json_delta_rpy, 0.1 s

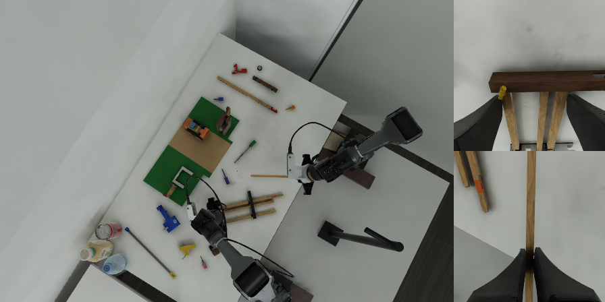R 125 -119 78, 20 11 -97, 48 -88 0, 7. L 305 152 22, -17 -17 -97, 68 -74 1, 65. Camera 291 131 1440, 8 -14 -99, -86 -50 0

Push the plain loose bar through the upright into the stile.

{"right": {"position": {"x": -5.7, "y": 4.3, "z": -0.4}, "rotation": {"roll": 0.0, "pitch": 0.2, "yaw": 1.1}, "grip": 0.00}, "left": {"grip": 0.28}}
